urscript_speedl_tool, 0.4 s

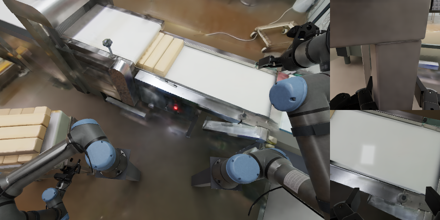R 440 493 451, 4 87 49, 100 1 -10, 88. L -666 1285 220, 14 21 97, 99 0 -14, 53. Camera 920, 2 89 46, 100 -2 0

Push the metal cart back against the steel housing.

speedl(in_tool([0.000, 0.000, 0.000, 0.00, 0.00, 0.00]), a=5) # right
rq_move(0) # right
speedl(in_tool([0.005, 0.022, 0.030, 0.04, 0.01, -0.02]), a=5) # left
rq_move(102) # left
